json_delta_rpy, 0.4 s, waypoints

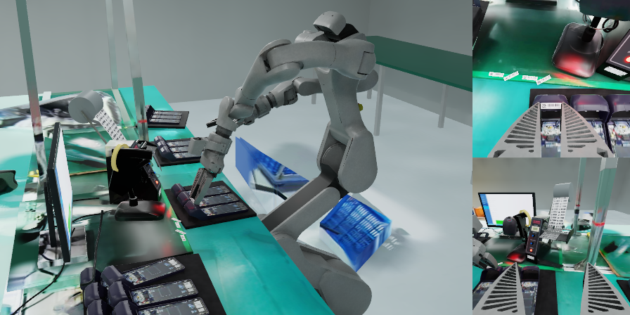R 355 -244 219, 93 4 -36, 4 -100 0, 119. L 511 23 64, 42 2 -91, 5 -100 0, 37. Camera 960 1691 841, -32 -88 -34, -94 34 0

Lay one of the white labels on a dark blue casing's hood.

{"left": {"position": {"x": 0.7, "y": 1.1, "z": -0.2}, "rotation": {"roll": 0.1, "pitch": -0.1, "yaw": 0.1}, "grip": 0.42}}
